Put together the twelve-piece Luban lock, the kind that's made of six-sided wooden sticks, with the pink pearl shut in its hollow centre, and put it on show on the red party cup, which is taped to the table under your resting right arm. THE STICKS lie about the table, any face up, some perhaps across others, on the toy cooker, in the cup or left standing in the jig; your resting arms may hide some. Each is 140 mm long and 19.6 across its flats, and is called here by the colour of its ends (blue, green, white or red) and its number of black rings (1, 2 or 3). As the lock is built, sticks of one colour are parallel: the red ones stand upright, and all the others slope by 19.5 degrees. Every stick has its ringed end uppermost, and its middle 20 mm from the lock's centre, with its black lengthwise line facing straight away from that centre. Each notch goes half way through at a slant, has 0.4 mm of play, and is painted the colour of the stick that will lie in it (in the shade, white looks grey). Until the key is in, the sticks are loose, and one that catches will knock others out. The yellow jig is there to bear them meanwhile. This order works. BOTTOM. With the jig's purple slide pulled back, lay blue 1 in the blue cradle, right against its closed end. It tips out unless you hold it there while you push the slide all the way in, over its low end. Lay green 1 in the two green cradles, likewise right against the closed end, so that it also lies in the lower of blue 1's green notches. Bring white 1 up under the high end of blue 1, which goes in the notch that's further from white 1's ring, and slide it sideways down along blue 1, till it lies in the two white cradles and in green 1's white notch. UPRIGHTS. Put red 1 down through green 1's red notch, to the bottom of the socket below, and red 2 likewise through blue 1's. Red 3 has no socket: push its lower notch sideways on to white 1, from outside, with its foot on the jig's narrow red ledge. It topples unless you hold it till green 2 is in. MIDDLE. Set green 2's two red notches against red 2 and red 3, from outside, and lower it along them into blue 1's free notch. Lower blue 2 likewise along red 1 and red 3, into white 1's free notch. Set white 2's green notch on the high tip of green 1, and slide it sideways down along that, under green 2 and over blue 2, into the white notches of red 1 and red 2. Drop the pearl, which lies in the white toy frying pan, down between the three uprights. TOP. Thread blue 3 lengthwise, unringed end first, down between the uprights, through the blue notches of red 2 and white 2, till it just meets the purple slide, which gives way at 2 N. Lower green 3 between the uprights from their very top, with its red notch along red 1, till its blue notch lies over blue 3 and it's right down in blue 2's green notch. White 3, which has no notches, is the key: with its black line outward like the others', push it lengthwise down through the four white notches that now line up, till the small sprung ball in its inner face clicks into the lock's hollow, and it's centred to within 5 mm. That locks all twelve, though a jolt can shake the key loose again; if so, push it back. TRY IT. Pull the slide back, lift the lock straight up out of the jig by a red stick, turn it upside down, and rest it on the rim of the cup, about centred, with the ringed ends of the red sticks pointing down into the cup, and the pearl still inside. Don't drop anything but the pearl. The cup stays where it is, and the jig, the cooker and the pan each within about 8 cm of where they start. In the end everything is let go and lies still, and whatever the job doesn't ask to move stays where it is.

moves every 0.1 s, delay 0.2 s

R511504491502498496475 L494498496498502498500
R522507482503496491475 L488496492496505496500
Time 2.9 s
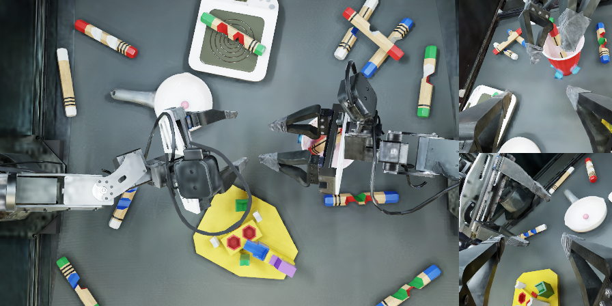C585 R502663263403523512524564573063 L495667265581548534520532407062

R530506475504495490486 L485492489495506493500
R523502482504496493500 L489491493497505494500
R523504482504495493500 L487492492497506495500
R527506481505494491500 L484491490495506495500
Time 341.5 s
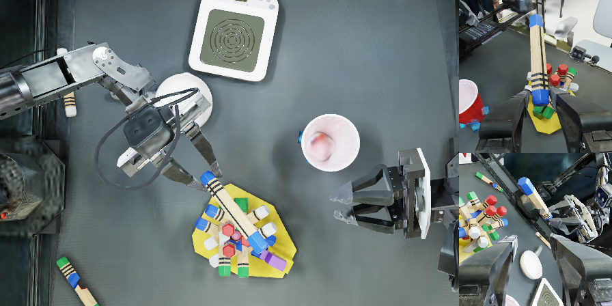C585 R526652239403517483476428565035 L482660246561538430424503435019

R517506492481507489500 L467501493511492515490
R516506493482506488500 L468503497512490513490
R515504493482505488500 L469507501512488511490
R513501493482505488500 L470510504512486510490
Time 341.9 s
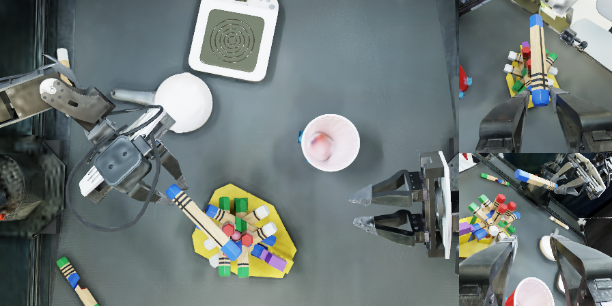C585 R533653237404526489477448582035 L470658242557557442431496428019

R512499493483504488500 L472519505511486510490
R511498492484504489500 L474527504511487509490
R507498494489502492500 L482524504508491507490
R506499494491502493500 L489524502507494505490
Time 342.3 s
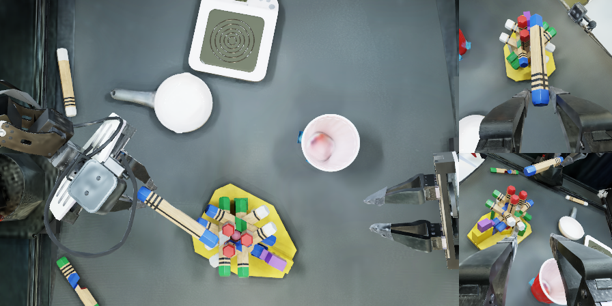C585 R538654236408537490478470593035 L459662242557571459445497417019

R505499496492502493500 L493525501505494505490
R504498496493502494500 L494525500505495505490
R503497496495501495500 L496520500504496504490
R501498497496501496500 L498515501503497503490
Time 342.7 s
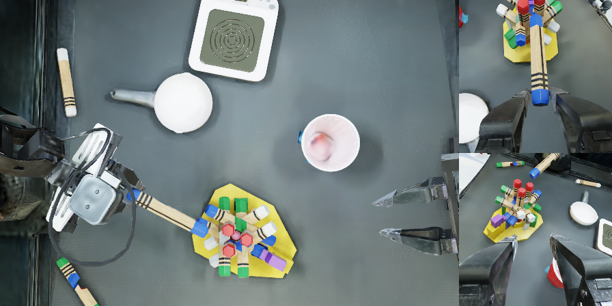C585 R541654235411544488479484597035 L454670241555578469452499412019

R502499497495501495500 L503511500502498502490
R503499496494501495500 L507509499
R503499497495501495500 L509507499
R502498498495501495500 L509508499
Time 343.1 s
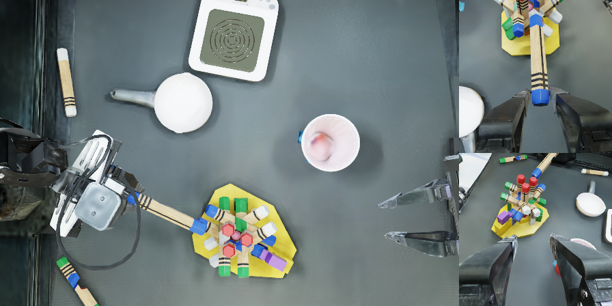C585 R543654234414549487481492598035 L453674240554580473454500411019

R502498499495502495500 L510507499
R500498500497501496500 L508505500
L505504501501500501490
R498499501 L503504502
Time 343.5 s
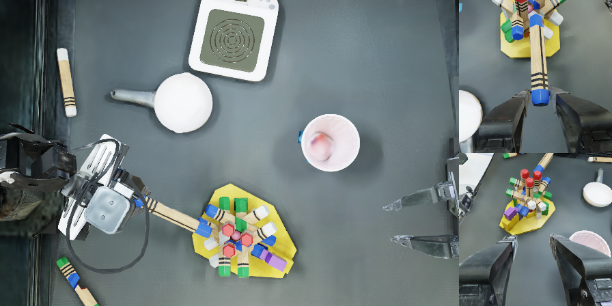C585 R544654233416553484482500598035 L455676239553580473454500411019

R498499501 L503503502
R497499501 L503503502
R498500501 L503502502
L503502502
